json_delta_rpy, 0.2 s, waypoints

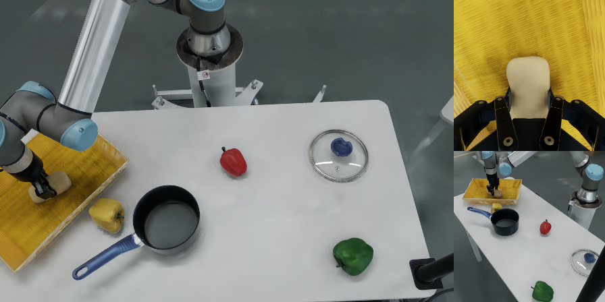R 700 -128 30, 0 0 -100, -50 -86 0, 53. Camera 810 540 996, -40 -25 -88, -47 88 -4

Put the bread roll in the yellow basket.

{"arm": {"position": {"x": 0.0, "y": 0.0, "z": 6.0}, "rotation": {"roll": -0.2, "pitch": 0.1, "yaw": 0.5}, "grip": 1.00}}
